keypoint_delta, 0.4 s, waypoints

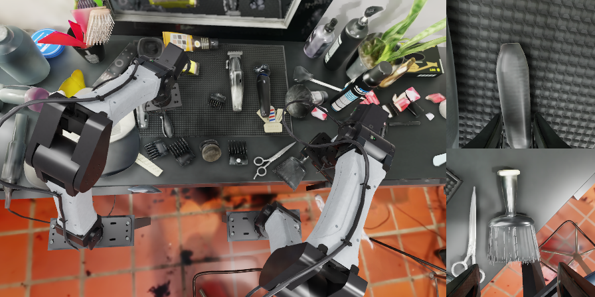R 317 684 131, 10 99 9, 69 -1 -72, 59. L -91 798 309, -4 99 12, 98 2 20, 24. Camera 814, 11 97 22, 99 -11 0

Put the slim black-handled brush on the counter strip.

R500499500495500504502501499 L510440490476500495524500505
